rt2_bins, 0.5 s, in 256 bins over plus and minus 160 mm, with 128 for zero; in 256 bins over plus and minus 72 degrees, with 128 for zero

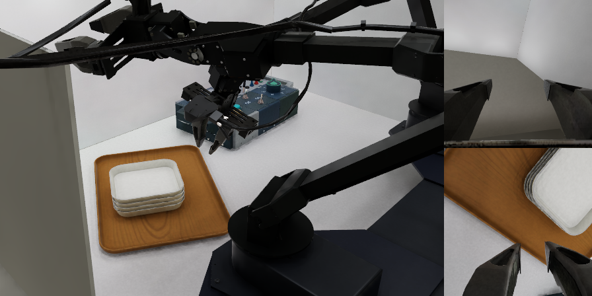R 279 150 155, 35 8 -93, 91 22 36, 21. L 302 382 414, 96 27 -8, -28 94 -19, 68. Camera -327 742 604, 61 -64 -48, -72 -69 0

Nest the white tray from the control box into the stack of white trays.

0 128 128 127 128 128 128 172 128 128 128 128 128 128 0
